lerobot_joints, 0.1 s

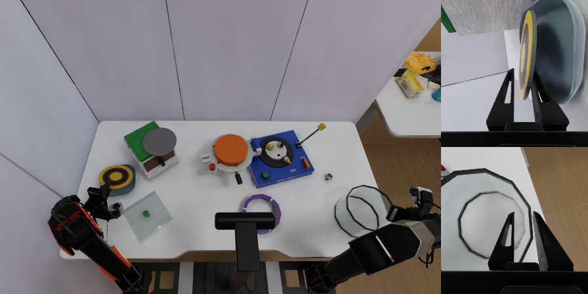R joints -73 84 -57 34 36 -43, 183 -555 133, 64 -20 -74, -32 -95 -1, 23. L joints 45 100 -10 -61 -58 115, 300 440 65, 91 -22 -34, -33 9 -94, 18. Camera -81 49 943, 53 -2 -85, -1 -100 2
{"right_j1.pos": -73.0, "right_j2.pos": 84.1, "right_j3.pos": -57.3, "right_j4.pos": 33.5, "right_j5.pos": 36.4, "right_j6.pos": -43.4, "right_grip.pos": 24, "left_j1.pos": 45.3, "left_j2.pos": 100.0, "left_j3.pos": -10.4, "left_j4.pos": -60.9, "left_j5.pos": -57.8, "left_j6.pos": 115.2, "left_grip.pos": 19}

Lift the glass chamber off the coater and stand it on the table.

{"right_j1.pos": -67.1, "right_j2.pos": 77.2, "right_j3.pos": -49.8, "right_j4.pos": 24.2, "right_j5.pos": 36.5, "right_j6.pos": -34.9, "right_grip.pos": 25, "left_j1.pos": 45.4, "left_j2.pos": 99.6, "left_j3.pos": -11.1, "left_j4.pos": -58.8, "left_j5.pos": -57.8, "left_j6.pos": 115.7, "left_grip.pos": 21}
